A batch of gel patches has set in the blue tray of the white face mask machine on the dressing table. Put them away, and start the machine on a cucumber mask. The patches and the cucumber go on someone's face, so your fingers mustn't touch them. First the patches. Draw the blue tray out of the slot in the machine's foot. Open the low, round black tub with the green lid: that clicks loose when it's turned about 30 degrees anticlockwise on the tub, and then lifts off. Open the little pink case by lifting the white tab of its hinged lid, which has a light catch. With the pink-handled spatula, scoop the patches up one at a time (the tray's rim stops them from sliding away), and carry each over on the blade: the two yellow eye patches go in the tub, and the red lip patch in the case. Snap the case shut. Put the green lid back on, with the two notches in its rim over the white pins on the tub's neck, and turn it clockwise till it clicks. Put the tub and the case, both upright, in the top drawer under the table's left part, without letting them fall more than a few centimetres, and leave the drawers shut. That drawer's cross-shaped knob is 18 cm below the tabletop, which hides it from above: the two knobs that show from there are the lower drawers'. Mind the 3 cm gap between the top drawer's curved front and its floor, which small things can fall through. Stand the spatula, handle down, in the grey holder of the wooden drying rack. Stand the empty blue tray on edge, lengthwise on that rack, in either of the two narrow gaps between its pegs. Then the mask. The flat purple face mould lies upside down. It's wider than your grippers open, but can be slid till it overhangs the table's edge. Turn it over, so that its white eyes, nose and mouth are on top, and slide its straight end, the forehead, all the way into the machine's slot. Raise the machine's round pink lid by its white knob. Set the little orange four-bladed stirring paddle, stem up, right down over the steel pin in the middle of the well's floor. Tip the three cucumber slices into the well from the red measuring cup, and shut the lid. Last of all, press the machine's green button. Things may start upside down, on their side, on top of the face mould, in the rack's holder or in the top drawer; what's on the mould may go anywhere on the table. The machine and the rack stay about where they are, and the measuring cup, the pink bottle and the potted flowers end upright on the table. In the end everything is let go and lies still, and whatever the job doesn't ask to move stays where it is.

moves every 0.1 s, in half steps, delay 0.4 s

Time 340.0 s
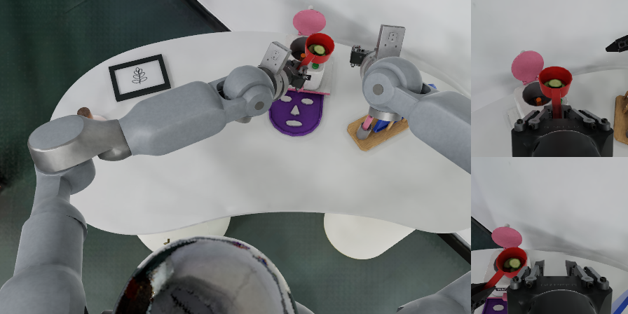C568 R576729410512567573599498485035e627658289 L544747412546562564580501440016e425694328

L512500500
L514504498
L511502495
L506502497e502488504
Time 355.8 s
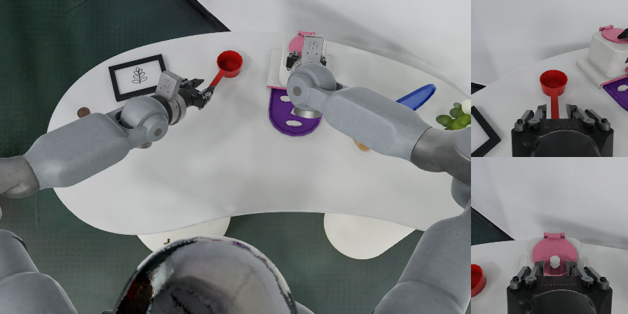C568 R546759428511567573599499486035e602680313 L485770413539561569587501450034e387694308

R531484476476500503500e517488490
R532496480476500503500e511492493
R530504484480502503500
R525510491488502500464
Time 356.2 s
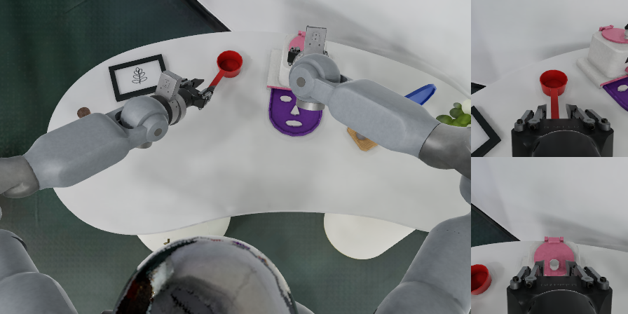C568 R547752425510571570599499486035e604676312 L485770413539561569587501450034e387694308

R518510498494502499464
R512514497494502501476
R506510497496500501495
R502510498e499486504
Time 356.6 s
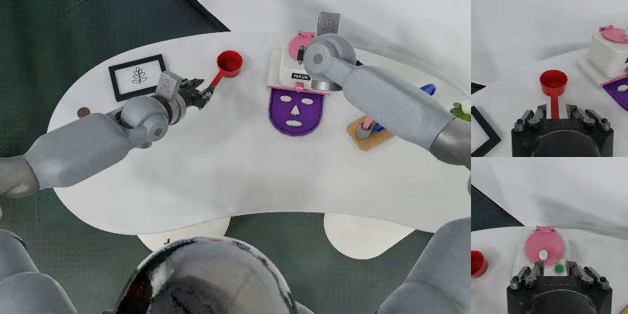C568 R551752420508581558599499487030e606674311 L485770413539561569587501450034e387694308

R500514498e497484504
R504512499
R502512500
R500510500
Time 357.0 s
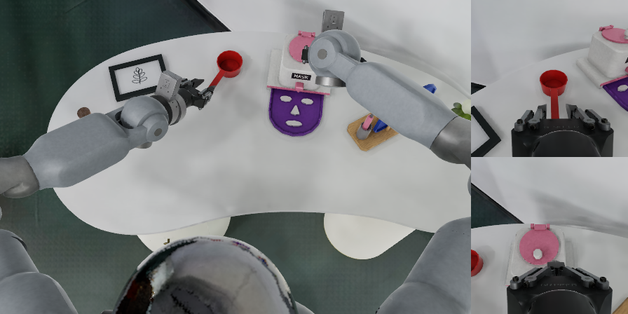C568 R553753420509583555599499486000e606673311 L485770413539561569587501450034e387694308

R500508500
R502506498
hold
hold
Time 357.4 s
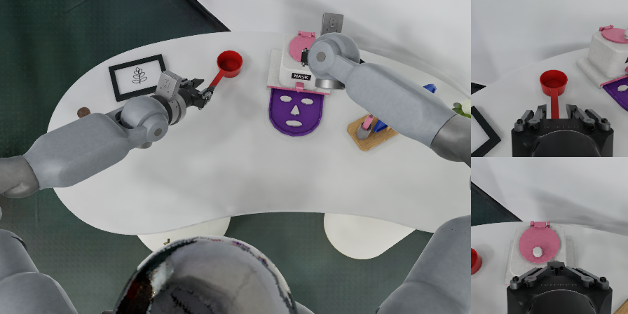C568 R553755420509583555599499487000e606672312 L485770413539561569587501450034e387694308

hold
hold
hold
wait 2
R500510500
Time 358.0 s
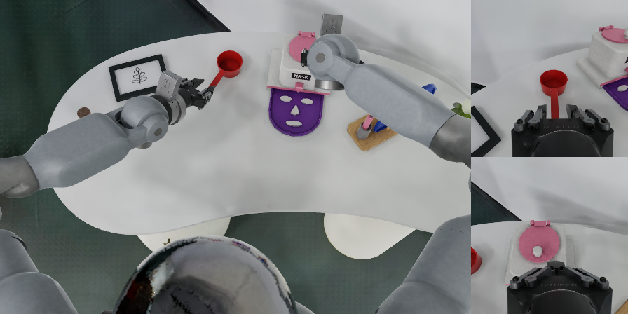C568 R553756420509583555599499487000e606672312 L485770413539561569587501450034e387694308

R500516500500502500500
R500516498
R498512500
R498510502
R498510500
R496512501
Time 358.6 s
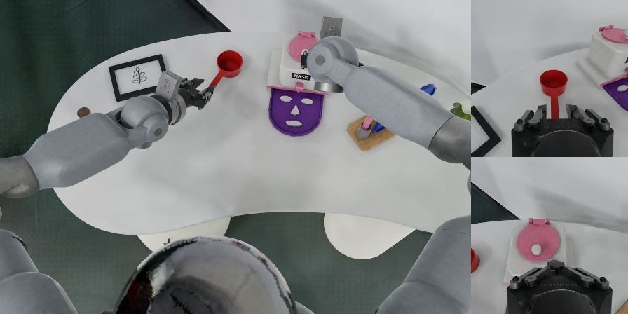C568 R553758420509583555599499486000e605673312 L485770413539561569587501450034e387694308

R498514500e495492507
R498514498e495490507
R498508498
R498508496
